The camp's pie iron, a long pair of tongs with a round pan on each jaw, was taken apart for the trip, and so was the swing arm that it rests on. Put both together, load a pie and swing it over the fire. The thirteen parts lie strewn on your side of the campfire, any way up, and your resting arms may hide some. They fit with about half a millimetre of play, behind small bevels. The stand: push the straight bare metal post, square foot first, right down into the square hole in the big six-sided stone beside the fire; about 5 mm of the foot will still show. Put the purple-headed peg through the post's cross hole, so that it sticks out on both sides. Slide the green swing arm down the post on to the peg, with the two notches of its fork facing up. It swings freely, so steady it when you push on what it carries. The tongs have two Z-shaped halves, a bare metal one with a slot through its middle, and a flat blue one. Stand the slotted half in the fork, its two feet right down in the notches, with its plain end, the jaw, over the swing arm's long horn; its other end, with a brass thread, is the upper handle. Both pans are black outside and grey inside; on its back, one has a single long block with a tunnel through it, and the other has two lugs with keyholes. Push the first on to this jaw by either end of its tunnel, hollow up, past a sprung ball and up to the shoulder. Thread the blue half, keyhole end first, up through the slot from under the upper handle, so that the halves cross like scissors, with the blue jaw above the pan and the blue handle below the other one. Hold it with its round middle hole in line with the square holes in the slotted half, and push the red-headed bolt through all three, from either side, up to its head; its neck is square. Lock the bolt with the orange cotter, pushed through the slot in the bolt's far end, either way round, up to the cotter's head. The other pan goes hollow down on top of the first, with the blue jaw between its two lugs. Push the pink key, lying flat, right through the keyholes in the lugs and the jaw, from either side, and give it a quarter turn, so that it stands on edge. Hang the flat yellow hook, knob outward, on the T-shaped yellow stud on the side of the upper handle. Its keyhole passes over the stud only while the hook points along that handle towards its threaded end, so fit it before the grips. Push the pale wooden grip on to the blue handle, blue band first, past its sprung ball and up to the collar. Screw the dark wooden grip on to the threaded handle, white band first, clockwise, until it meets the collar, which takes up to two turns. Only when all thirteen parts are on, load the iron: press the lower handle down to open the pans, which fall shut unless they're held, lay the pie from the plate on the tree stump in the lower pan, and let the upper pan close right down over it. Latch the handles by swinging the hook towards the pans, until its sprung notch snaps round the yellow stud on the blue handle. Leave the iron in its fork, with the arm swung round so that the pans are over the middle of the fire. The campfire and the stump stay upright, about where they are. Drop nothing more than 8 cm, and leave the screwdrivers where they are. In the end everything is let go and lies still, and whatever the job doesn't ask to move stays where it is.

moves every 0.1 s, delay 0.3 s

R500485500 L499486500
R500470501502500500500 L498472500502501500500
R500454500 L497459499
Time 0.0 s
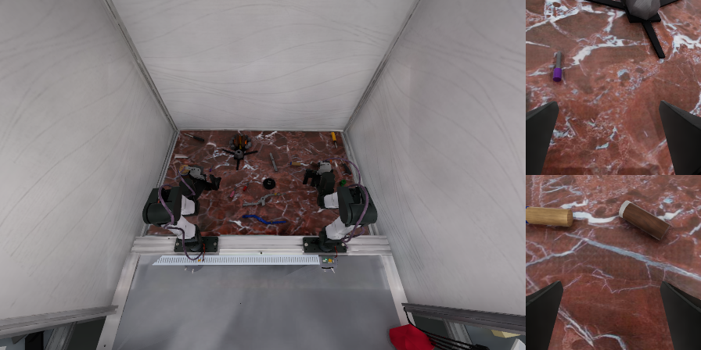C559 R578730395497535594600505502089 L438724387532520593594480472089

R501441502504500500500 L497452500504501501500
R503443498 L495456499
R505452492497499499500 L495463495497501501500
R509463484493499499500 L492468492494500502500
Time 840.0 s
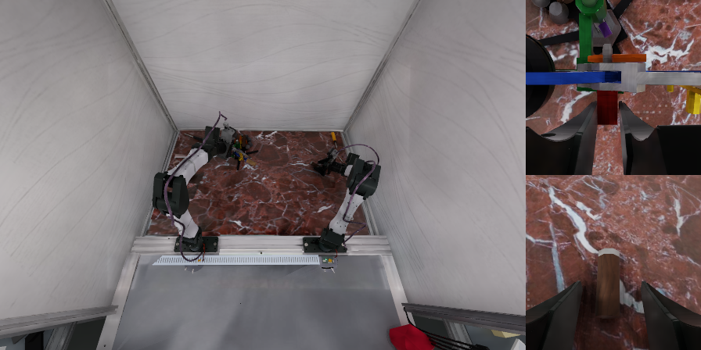C559 R587737416422525557559498581054 L462705412537569562585502447016

hold
hold
hold
R500499500501500500460
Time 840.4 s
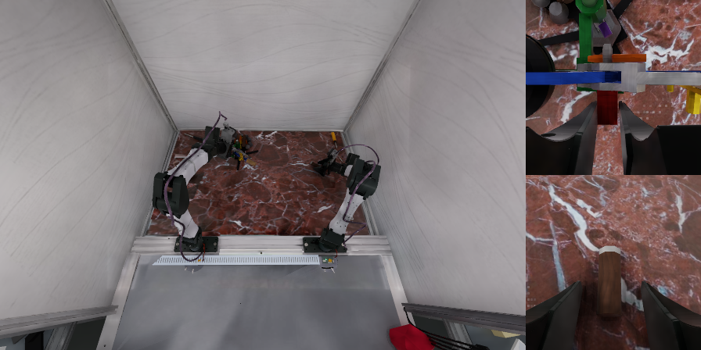C559 R587738416422526557559499581054 L462705412537569562585502447016

R500499500501500500460
R500499500501500500460
R500499500500500500481
R500499500501500500481
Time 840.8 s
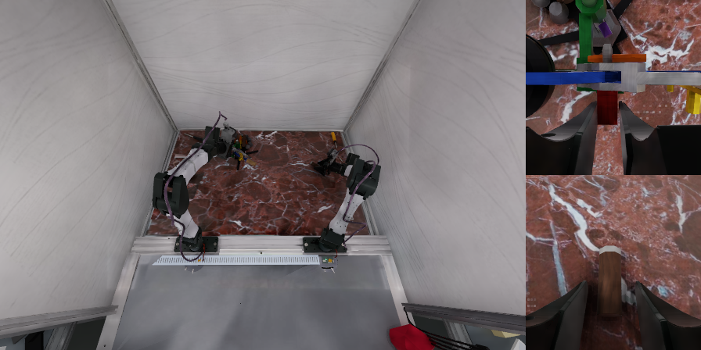C559 R587738416422526557559499581031 L462705412537569562585502447016

R500499500500500500481
hold
hold
hold
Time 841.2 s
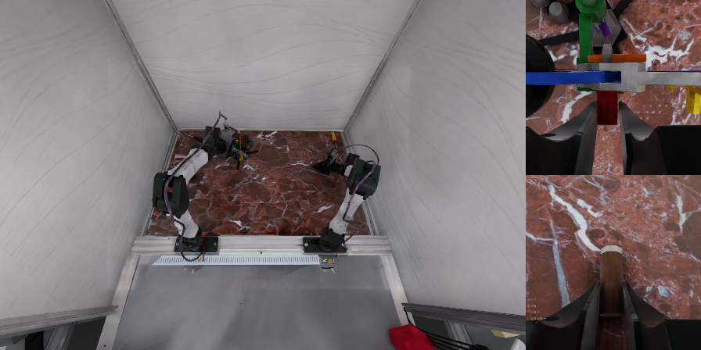C559 R587738416422526557559499581020 L462705412537569562585502447016

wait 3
R502483504502500500490
R503467508503500499490
R493457499501500499490
R484447493500500499490
R467442488503500498490
R454447483504500498490
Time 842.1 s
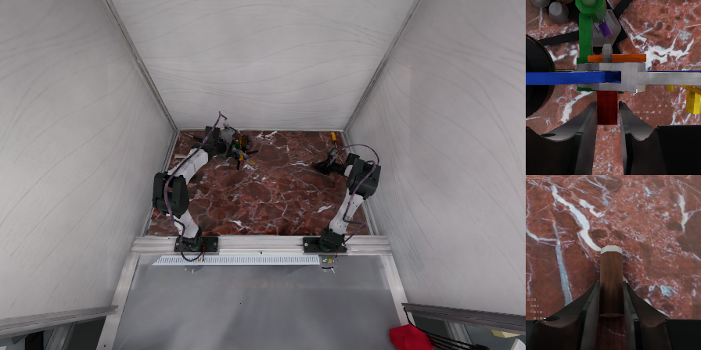C559 R586737415422526557559501581020 L462705412537569562585502447016

R452462482503500498490
R459470489504501498490
R467473493505503498490
R481479499505504498490
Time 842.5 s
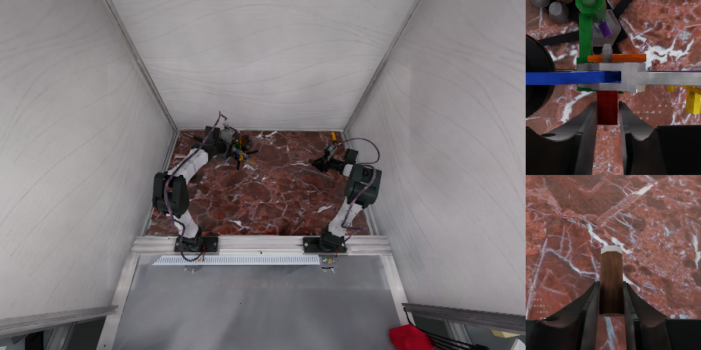C559 R575722409421527555557499582020 L462705412537569562585502447016

R479478498505504499490
R476475498506504499490
R468475493505503499490
R475476497506503499490
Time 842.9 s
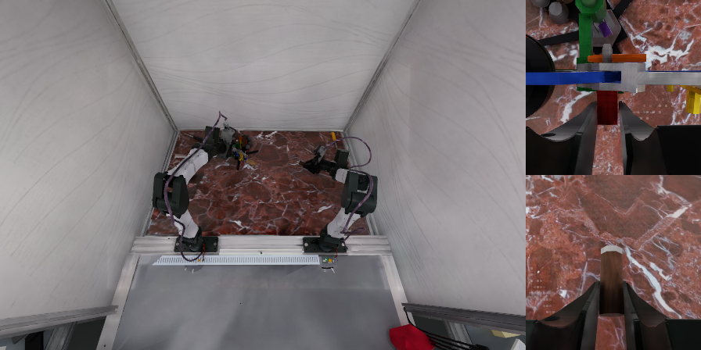C559 R562717404420528553555499583020 L462705412537569562585502447016

R477474499507503499490
R477476499506504499490
R469475494505504499490
R475476497506503500490
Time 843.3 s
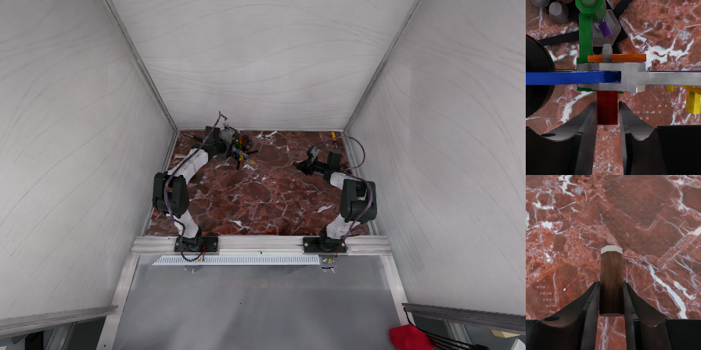C559 R552713399420529552554499584020 L462705412537569562585502447016

R476476497505504500490
R477480496503505500490
R469481491502505499490
R476483493502504500490
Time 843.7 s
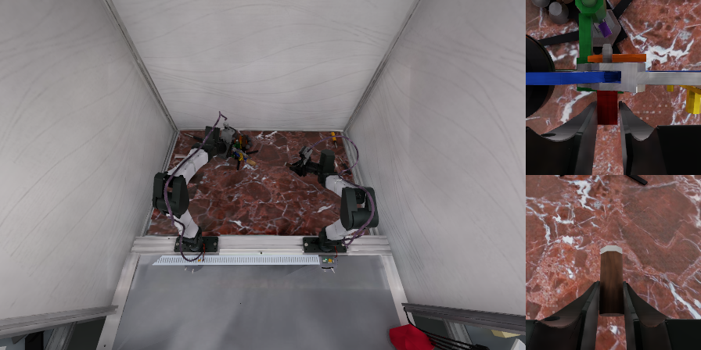C559 R542708395420529552554498584020 L462705412537569562585502447016

R480479498503505500490
R482476502504506501490
R476472501505505501490
R470463501507504502490
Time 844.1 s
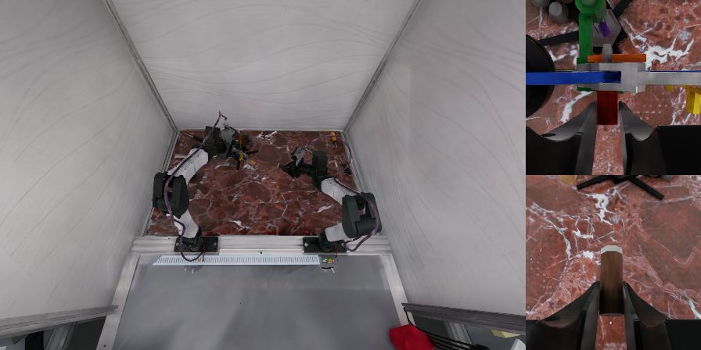C559 R532705390420530551553497585020 L462705412537569562585502447016

R467464504507505502490
R463465506506505502490
R462470507505505502490
R467472512505506503490
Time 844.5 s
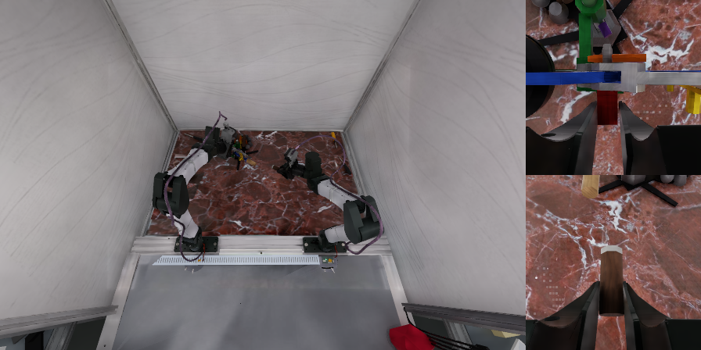C559 R524703386420532550552497585020 L462705412537569562585502447016

R474475518505507504490
R479478522505507504490
R482478522506506504490
R487477520507505504490
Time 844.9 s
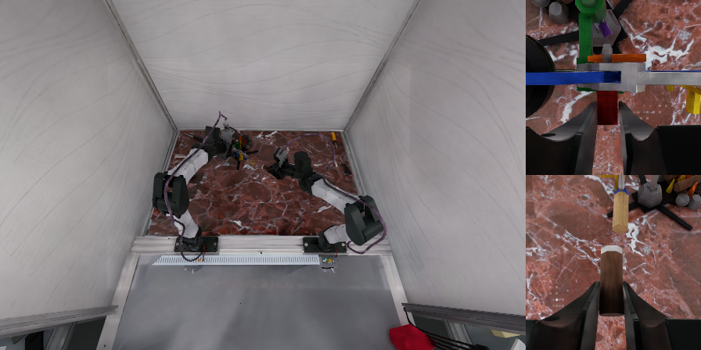C559 R512697383419531550551495586020 L462705412537569562585502447016

R489480519507504504490
R491484517506504504490
R491488517505504504490
R490487517505503504490
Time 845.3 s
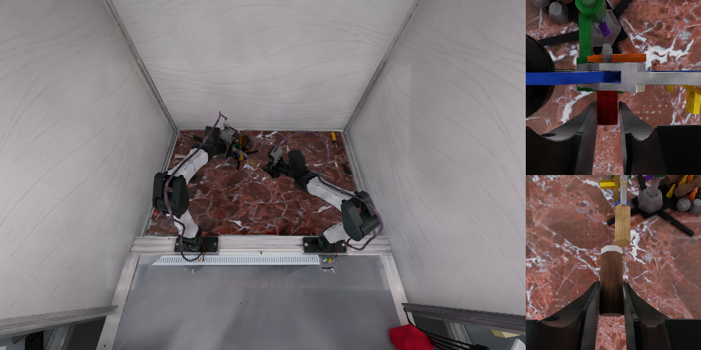C559 R507697385420532551553495585020 L462705412537569562585502447016

R490486517505503504490
R489484517506503504490
R489482517506503505490
R491480516507502505490
